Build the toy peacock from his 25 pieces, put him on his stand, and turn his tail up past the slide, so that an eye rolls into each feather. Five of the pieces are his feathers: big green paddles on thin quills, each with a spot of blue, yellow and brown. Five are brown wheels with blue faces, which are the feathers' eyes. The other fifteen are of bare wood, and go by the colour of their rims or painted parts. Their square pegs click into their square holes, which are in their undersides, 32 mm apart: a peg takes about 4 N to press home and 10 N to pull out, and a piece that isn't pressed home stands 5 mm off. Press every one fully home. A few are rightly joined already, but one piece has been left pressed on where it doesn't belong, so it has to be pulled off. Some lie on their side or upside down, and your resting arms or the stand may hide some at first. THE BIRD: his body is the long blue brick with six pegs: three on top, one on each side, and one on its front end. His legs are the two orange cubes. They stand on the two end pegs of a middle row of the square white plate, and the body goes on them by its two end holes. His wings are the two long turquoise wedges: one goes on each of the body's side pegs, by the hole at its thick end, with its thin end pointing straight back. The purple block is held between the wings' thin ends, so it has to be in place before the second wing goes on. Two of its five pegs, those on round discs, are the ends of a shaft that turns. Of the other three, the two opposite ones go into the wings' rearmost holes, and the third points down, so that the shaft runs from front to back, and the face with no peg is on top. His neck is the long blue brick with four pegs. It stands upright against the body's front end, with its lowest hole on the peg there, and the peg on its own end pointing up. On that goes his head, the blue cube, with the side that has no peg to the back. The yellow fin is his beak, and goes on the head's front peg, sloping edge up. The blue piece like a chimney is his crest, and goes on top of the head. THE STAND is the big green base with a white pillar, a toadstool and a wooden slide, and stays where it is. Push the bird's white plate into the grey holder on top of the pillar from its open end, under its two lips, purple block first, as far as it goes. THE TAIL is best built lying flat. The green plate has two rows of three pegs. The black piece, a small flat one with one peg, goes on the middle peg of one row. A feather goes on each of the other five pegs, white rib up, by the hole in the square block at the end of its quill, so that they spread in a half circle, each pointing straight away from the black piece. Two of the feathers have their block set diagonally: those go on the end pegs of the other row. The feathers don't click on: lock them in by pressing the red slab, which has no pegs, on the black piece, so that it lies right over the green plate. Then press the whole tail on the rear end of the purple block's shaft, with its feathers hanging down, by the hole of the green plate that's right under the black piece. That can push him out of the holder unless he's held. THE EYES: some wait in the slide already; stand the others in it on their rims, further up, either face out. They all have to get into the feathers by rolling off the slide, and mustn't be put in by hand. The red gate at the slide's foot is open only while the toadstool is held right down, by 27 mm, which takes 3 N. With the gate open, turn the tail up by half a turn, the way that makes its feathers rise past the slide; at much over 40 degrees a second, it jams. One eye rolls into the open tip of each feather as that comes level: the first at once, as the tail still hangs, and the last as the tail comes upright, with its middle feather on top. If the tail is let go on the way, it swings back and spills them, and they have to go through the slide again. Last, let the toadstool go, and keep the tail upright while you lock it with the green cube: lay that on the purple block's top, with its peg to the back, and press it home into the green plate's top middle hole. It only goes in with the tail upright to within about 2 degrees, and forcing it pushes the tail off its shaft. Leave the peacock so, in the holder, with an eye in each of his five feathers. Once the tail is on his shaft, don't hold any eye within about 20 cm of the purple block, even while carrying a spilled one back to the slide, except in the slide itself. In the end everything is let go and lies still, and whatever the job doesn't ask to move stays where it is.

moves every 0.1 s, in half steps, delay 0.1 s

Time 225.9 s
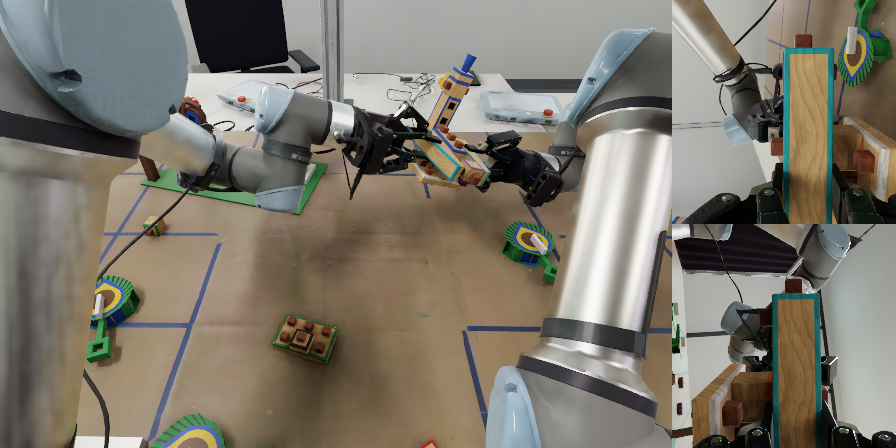C542 R558597408408467477532406508032 L545592406592534520467594490032

L506506502
L506508502
L504506502
L504506500
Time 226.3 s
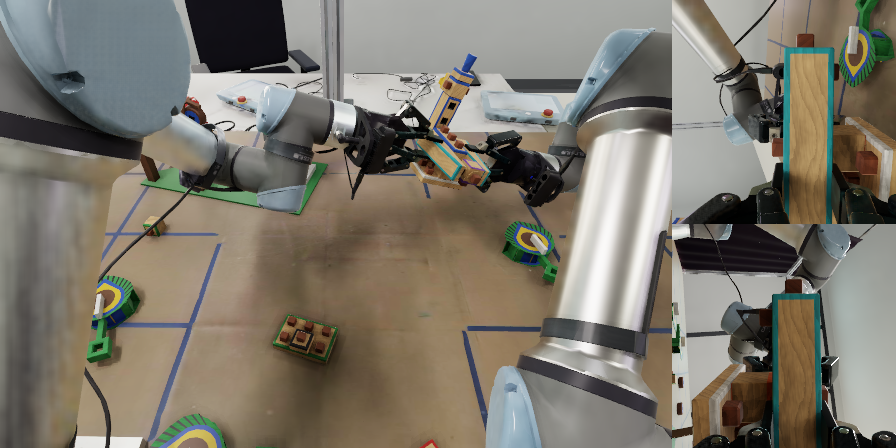C542 R558597408408467477532406508032 L546592406592534520467594490032

L502504500
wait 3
L502504500
L504504502
L506504502
L508504502
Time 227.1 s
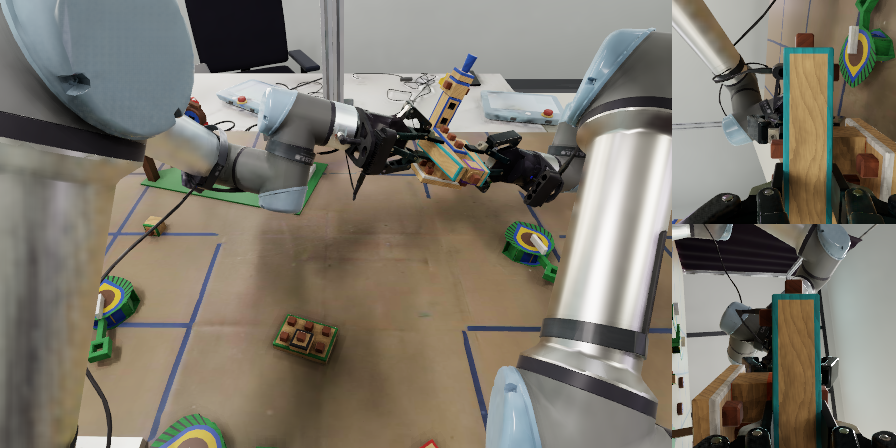C542 R558597408408467477532406508032 L547593407592534520467594490032

L508504502
L508502502
L508502502
L508502502
